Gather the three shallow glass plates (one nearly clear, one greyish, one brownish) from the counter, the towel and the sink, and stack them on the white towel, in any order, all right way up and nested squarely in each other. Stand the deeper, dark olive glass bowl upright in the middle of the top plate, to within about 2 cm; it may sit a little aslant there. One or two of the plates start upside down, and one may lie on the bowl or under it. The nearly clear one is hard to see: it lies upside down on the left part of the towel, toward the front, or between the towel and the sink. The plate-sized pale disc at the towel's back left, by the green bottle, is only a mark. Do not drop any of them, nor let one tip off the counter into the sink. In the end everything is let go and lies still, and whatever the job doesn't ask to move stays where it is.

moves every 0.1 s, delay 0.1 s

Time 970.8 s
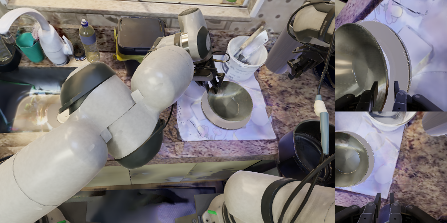C562 R625644363510599503595490530019e576540255 L569695377544585472423552537031e484598295

L482465509
L479455507
L475446500
L472440494496501499500
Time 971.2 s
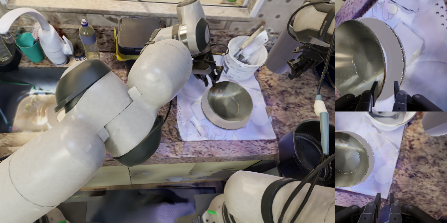C562 R625644363510599503595490530019e576540255 L565686382543587476422549539031e482594295

L469434488496501499500
L467431483495501499500
L475449480495501499500
L483468479495501499500e493472484
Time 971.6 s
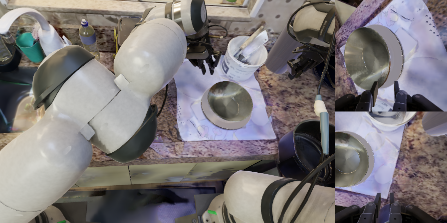C562 R625644363510599503595490530019e576540255 L559670384543587477422549539031e479586294

L490486480495501499500e498484488
L494497482496501500500
L498499485496501499500
L499496487496501498500
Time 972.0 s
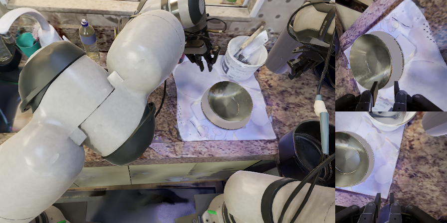C562 R625644363510599503595490530019e576540255 L555666381542587475422549538031e478581291

L499494491497500497500
L499493495498500497500
L500494497
L501496498
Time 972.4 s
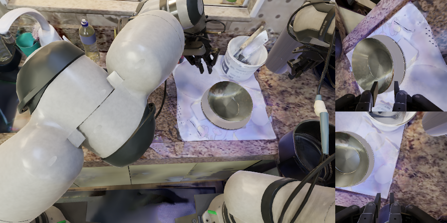C562 R625644363510599503595490530019e576540255 L555665379544586473423551538031e478580290

L501499499
hold
L501502500
L501501501
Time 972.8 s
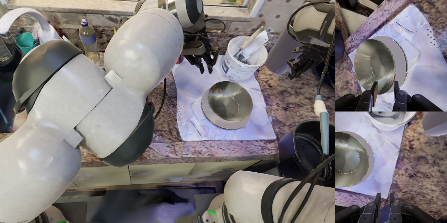C562 R625644363510599503595490530019e576540255 L555664378544585472423552537031e477579290

L501501502
L501501502
L501501502
L501501502
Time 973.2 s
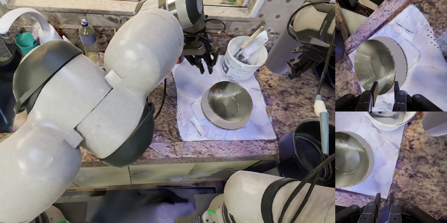C562 R625644363510599503595490530019e576540255 L555664378544585472423552537031e477579290

L501501502
L501501502
L501501502
L501501502
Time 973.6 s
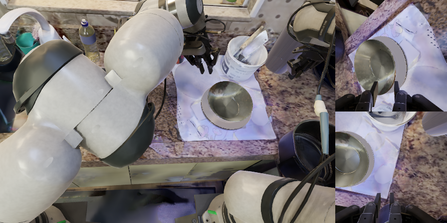C562 R625644363510599503595490530019e576540255 L555664378544585472423552537031e477579290

L501501502
L501501502
L501501502
L501501502
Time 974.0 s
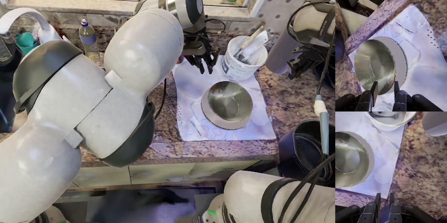C562 R625644363510599503595490530019e576540255 L555664378544585472423552537031e477579290

L501501502
L501501502
L501501502
L501501502
done
